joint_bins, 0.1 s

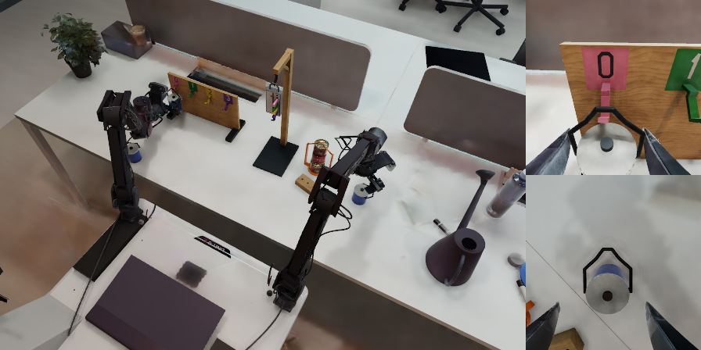R joints -4 121 110 -65 5 32, 464 -358 99, 17 -12 -98, -61 -80 -1, 81. L joints 27 113 44 64 23 2, 476 467 120, 99 6 -12, 6 -100 1, 65. Camera -399 -448 1189, 53 30 -80, 49 -87 0

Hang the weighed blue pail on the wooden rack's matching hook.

127 133 136 122 127 127 239 128 129 129 129 128 128 69
